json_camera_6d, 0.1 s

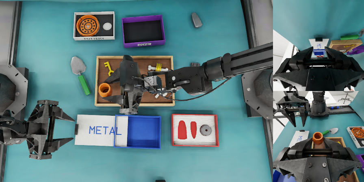R -94 -1 588, -91 12 39, -1 -96 27, 41. L -204 115 576, 50 20 84, 4 -98 20, 47. Camera 673, 0 -20 -98
{"right": {"position": [-0.094, -0.001, 0.588], "rotation": [-0.412, -0.242, -0.879, -0.013, -0.962, 0.272], "gripper": 0.041}, "left": {"position": [-0.204, 0.115, 0.576], "rotation": [-0.864, 0.067, 0.499, 0.042, -0.978, 0.204], "gripper": 0.047}}

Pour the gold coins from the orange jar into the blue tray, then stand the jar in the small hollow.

{"right": {"position": [-0.076, 0.023, 0.557], "rotation": [-0.402, -0.369, -0.838, -0.004, -0.915, 0.405], "gripper": 0.000}, "left": {"position": [-0.204, 0.115, 0.576], "rotation": [-0.864, 0.068, 0.499, 0.041, -0.978, 0.203], "gripper": 0.047}}
